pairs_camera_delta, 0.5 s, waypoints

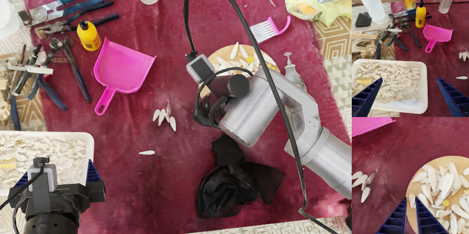R 73 -35 1043, -25 -11 96, 79 -60 14, 18. L -218 93 923, -7 -65 75, 100 -6 4, 103. Camera 1028, 0 -22 -98

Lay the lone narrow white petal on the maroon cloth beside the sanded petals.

R: position x=+2 y=+1 z=+2 rotation rx=-0.2 ry=+0.4 rz=+0.0 grip=-11
